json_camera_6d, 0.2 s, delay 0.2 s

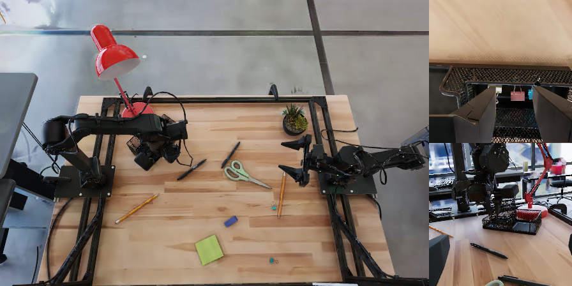R 230 42 901, -97 -21 8, 22 -85 47, 80. L -209 33 1029, -9 30 95, -62 73 -29, 23. Camera 1026, 1 -42 -91
{"right": {"position": [0.230, 0.042, 0.901], "rotation": [0.033, -0.475, -0.879, 0.220, -0.855, 0.470], "gripper": 0.080}, "left": {"position": [-0.209, 0.033, 1.029], "rotation": [0.781, 0.613, -0.124, -0.619, 0.730, -0.291], "gripper": 0.023}}

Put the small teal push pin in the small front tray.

{"right": {"position": [0.230, 0.042, 0.901], "rotation": [0.034, -0.475, -0.879, 0.220, -0.855, 0.470], "gripper": 0.080}, "left": {"position": [-0.096, 0.083, 1.017], "rotation": [0.818, 0.480, -0.317, -0.546, 0.821, -0.167], "gripper": 0.050}}
